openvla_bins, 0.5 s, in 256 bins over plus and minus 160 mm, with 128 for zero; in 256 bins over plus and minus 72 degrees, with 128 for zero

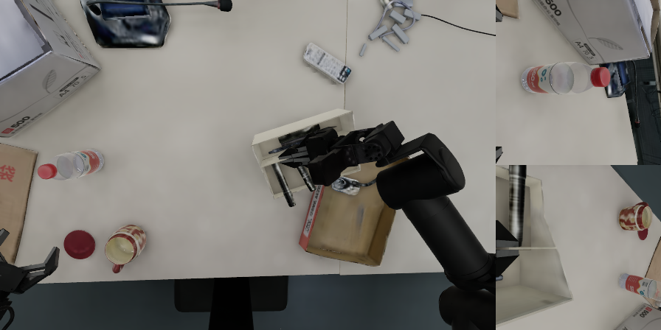R 89 -17 691, -71 10 70, -34 -92 -21, 3. L -476 154 682, 27 -81 52, 93 36 10, 107. Camera 877, 4 13 -99

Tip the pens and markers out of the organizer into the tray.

226 157 113 151 142 106 0 128 128 128 128 128 128 255
